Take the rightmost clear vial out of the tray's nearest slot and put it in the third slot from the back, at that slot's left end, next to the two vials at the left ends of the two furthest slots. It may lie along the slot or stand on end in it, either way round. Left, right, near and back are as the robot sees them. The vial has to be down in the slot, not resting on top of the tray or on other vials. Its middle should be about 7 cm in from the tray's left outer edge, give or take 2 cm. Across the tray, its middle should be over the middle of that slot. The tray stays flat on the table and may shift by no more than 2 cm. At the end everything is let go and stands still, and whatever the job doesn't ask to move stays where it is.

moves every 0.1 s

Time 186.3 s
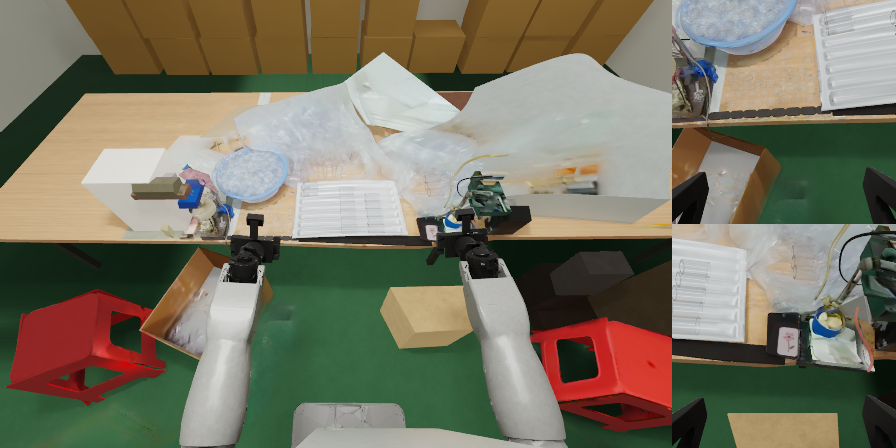C556 R591679364511559580598482499089e582650212 L442682360491563577599514500089e453650209 E500555

B505502500 E499501
B509504500
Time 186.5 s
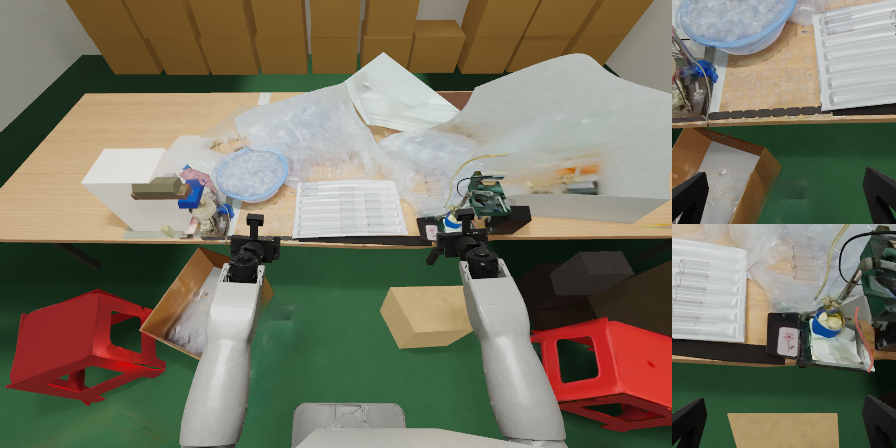C556 R591679364511559580598482499089e582650212 L442682360491563577599514500089e453650209 E500555

B514506500
B517507501
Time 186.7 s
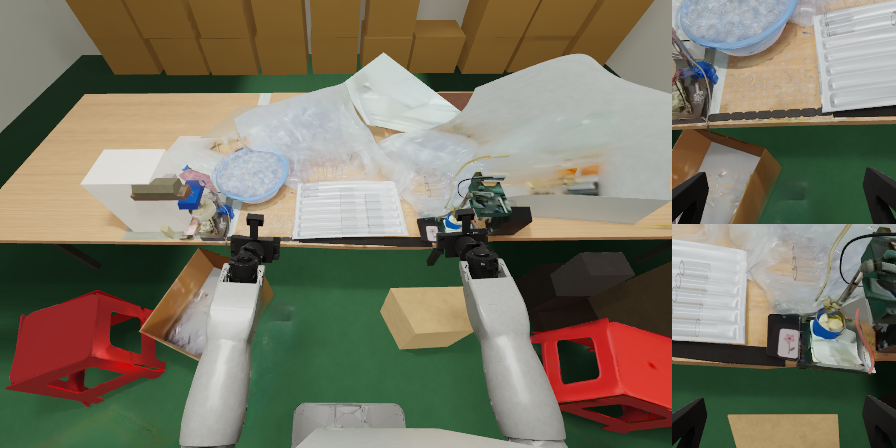C556 R591679364511559580598482499089e582650212 L442682360491563577599514500089e453650209 E500555

B519508501
B519508501
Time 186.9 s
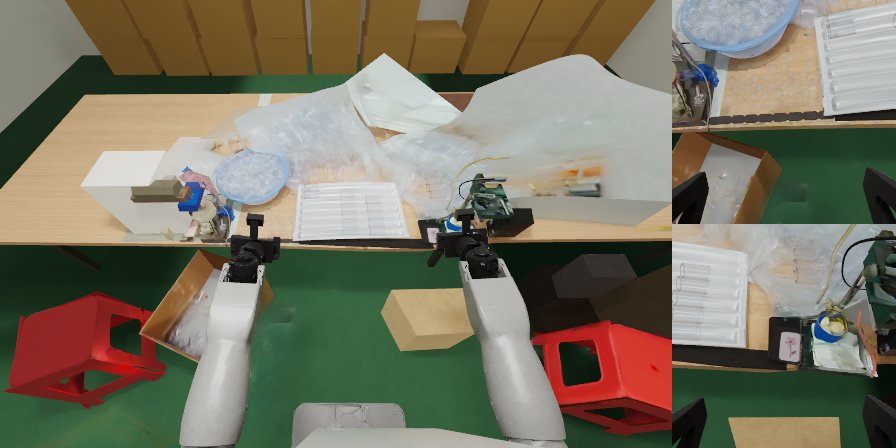C556 R591679364511559580598482499089e582650212 L442682360491563577599514500089e453650209 E500555

B519508500
B519509500
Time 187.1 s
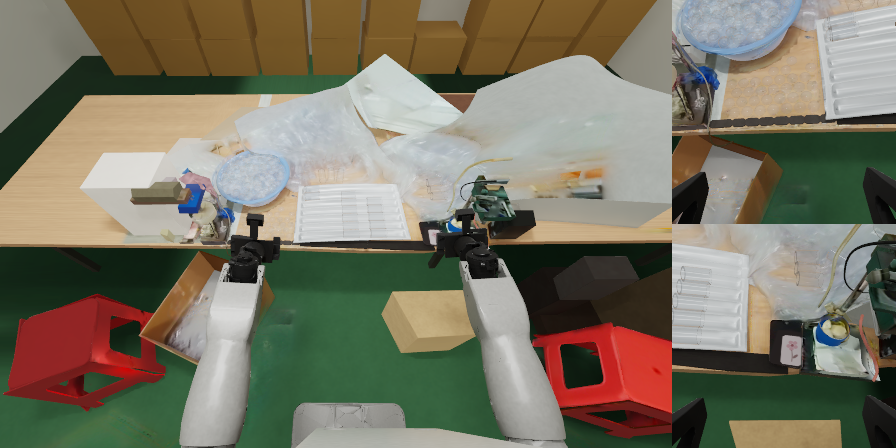C556 R591679364511559580598482499089e582650212 L442682360491563577599514500089e453650209 E500555

B519509501
B519509501
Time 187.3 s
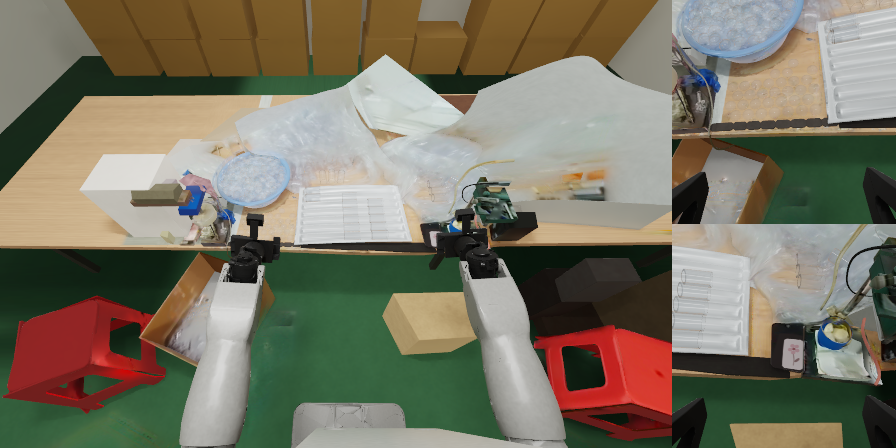C556 R591679364511559580598482499089e582650212 L442682360491563577599514500089e453650209 E500555

B519509501
B519508501
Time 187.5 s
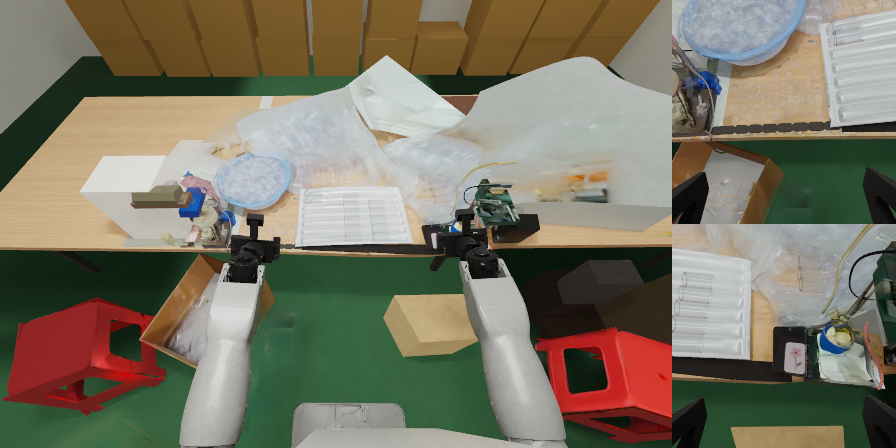C556 R591679364511559580598482499089e582650212 L442682360491563577599514500089e453650209 E500555

B519508501
B519508501
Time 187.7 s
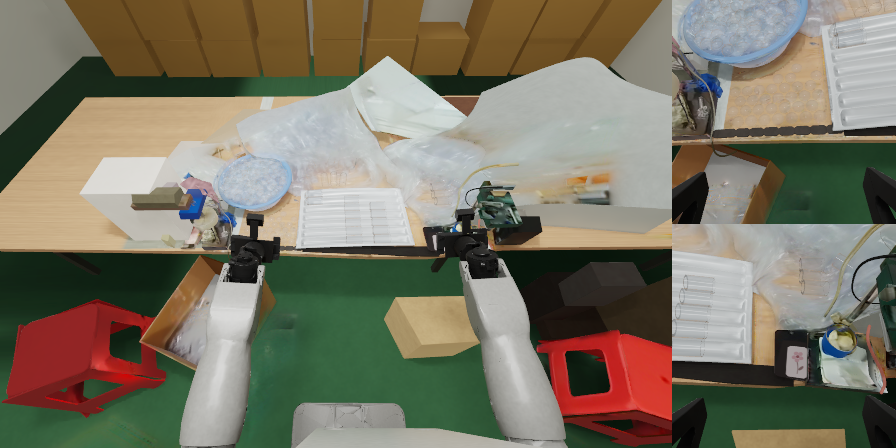C556 R591679364511559580598482499089e582650212 L442682360491563577599514500089e453650209 E500555

B519509501
B519509501
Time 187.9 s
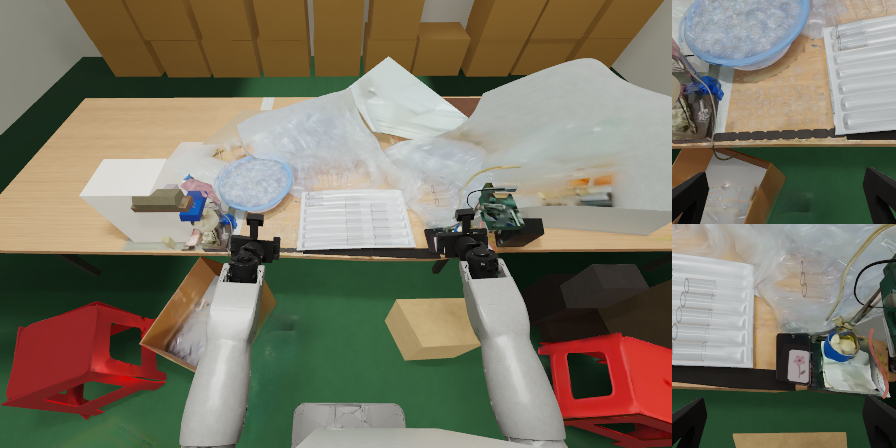C556 R591679364511559580598482499089e582650212 L442682360491563577599514500089e453650209 E500555

B519509501
B519509500
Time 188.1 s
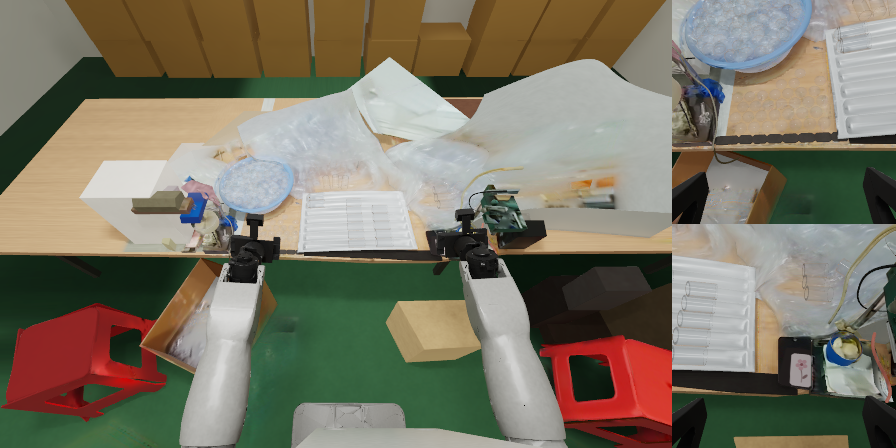C556 R591679364511559580598482499089e582650212 L442682360491563577599514500089e453650209 E500555

B519508500
B518508501
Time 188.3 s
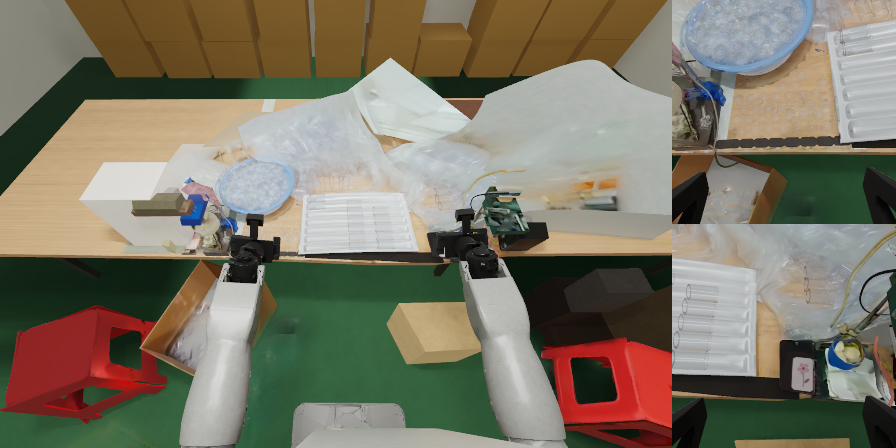C556 R591679364511559580598482499089e582650212 L442682360491563577599514500089e453650209 E500555

B518508501
B518509501
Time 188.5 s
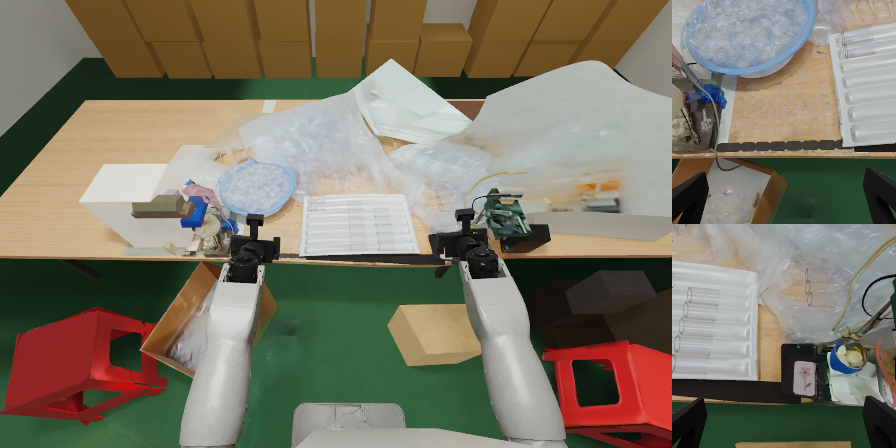C556 R591679364511559580598482499089e582650212 L442682360491563577599514500089e453650209 E500555

B519509501
B519509501
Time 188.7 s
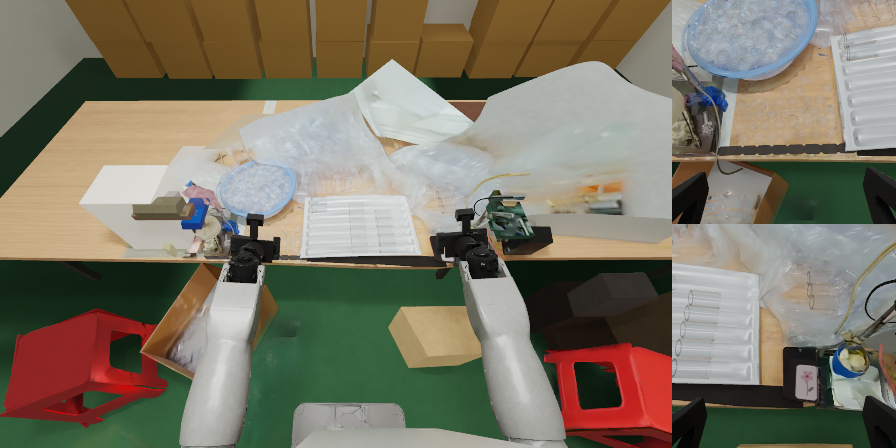C556 R591679364511559580598482499089e582650212 L442682360491563577599514500089e453650209 E500555

B519509501
B519508501
